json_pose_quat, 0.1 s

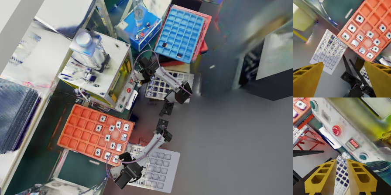R 270 -178 178, 42 31 -85, 68 -72 7, 22. L 162 397 263, 30 12 -95, 64 -76 10, 94. Camera 94 191 1327, 7 -22 -97, -95 -32 0
{"right": {"position": [0.270, -0.178, 0.178], "rotation": [0.067, -0.890, -0.365, -0.266], "gripper": 0.022}, "left": {"position": [0.162, 0.397, 0.263], "rotation": [0.004, -0.925, -0.343, -0.162], "gripper": 0.094}}

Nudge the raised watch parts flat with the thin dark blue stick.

{"right": {"position": [0.271, -0.171, 0.158], "rotation": [0.088, -0.853, -0.430, -0.283], "gripper": 0.015}, "left": {"position": [0.148, 0.430, 0.265], "rotation": [-0.014, -0.906, -0.383, -0.182]}}
